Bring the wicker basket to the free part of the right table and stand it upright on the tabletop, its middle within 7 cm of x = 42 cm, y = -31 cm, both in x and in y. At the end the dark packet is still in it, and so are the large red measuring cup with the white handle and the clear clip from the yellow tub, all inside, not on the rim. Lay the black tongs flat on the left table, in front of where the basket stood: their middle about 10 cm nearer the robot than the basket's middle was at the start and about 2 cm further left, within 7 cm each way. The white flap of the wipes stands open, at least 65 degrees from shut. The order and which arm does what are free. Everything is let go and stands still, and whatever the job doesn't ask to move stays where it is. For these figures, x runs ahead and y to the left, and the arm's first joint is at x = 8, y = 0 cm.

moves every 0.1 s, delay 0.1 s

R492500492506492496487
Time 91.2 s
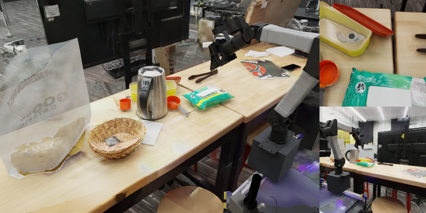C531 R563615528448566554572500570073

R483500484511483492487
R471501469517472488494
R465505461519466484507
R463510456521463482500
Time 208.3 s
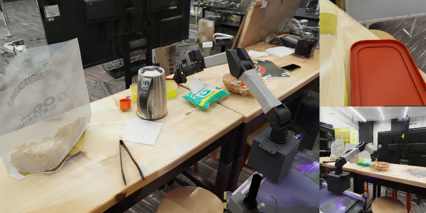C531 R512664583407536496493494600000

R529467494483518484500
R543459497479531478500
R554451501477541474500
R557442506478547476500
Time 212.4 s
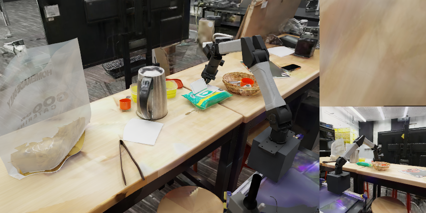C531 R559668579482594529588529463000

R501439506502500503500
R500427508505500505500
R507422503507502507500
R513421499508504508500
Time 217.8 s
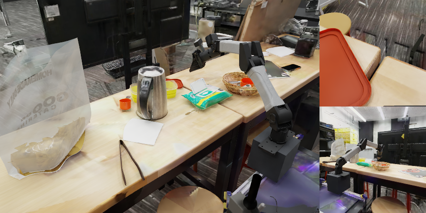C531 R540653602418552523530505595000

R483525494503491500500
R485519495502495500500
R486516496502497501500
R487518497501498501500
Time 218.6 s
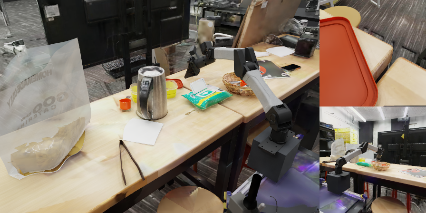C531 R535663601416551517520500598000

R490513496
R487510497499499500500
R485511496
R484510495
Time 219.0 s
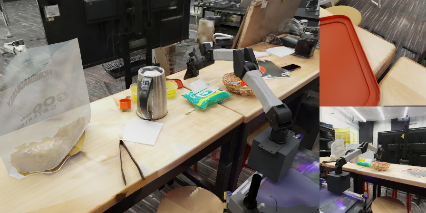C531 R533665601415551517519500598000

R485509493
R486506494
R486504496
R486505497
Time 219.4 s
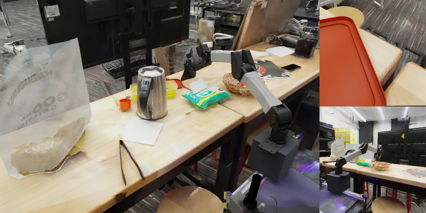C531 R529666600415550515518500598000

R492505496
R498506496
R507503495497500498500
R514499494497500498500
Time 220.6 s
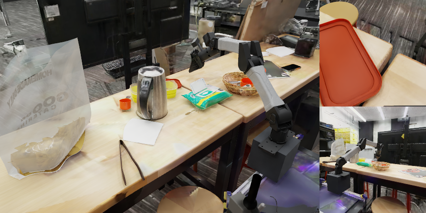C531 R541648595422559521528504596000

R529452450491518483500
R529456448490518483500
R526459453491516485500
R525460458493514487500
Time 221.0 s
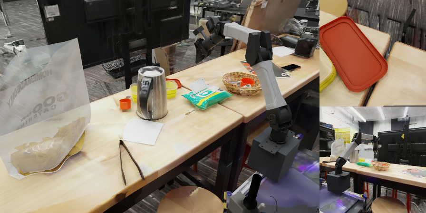C531 R549631583435571528543503590000

R517464471497511491500
R511466479500508495500
R507474485501505498500
R505481489501503499500
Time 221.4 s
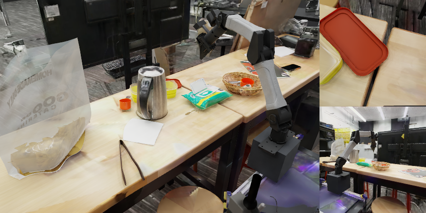C531 R552623576444577531551503586000

R504484491
R502484493
R501484494503501500500
R501484495503501501500
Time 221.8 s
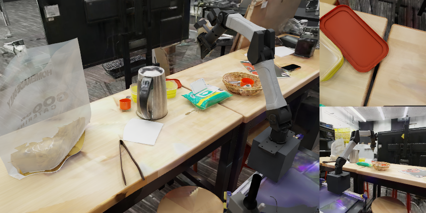C531 R553622575445578530552503585000

R500485495503501501500
R500488496
R500495498
R500503500
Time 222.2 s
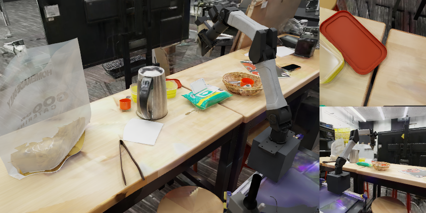C531 R554617574445576534553501585000

R500508501
R500508501
R500507501
R499504502
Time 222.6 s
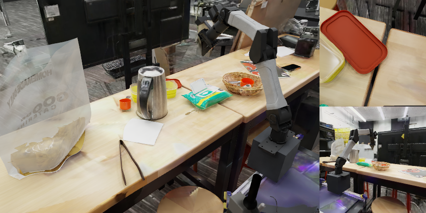C531 R554617573445577533553501585000

R499503502
R499502503
R499502502
R499502502
R499502502
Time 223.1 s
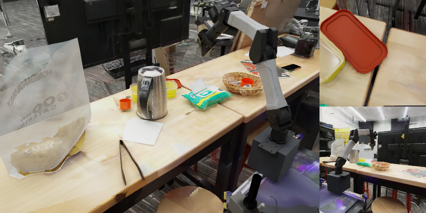C531 R554618573445577533553501585000

R500502501
R500502501
R499502501
R499502500
R499502501
R500502501
R500502501499500500540
R500501500500500500540
R500500500500500500540
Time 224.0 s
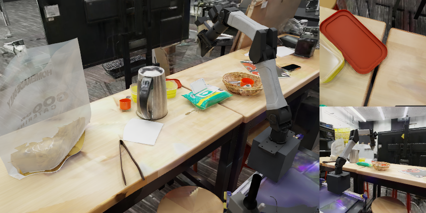C531 R554618574445577533553501585020

R500498500500500500540
R500498500500500500527
R500498500500500500515
hold
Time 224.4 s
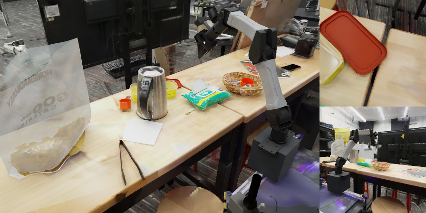C531 R553618574445576533553501585075

R501501498
R501501498
R500501498
hold
hold
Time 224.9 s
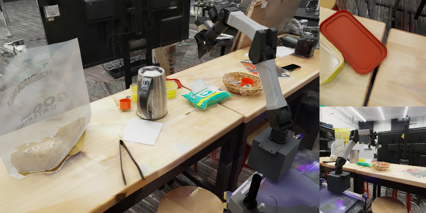C531 R553618574445577533553501585075

hold
hold
hold
hold
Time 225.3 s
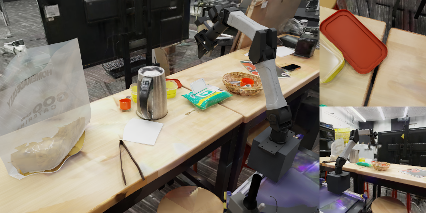C531 R554618574445577533553501585075

hold
hold
hold
hold
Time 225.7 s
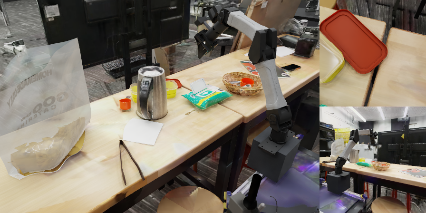C531 R554618574445577533553502585075

hold
hold
hold
hold
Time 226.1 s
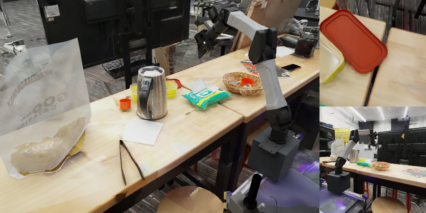C531 R554618574445577533553502585075

done
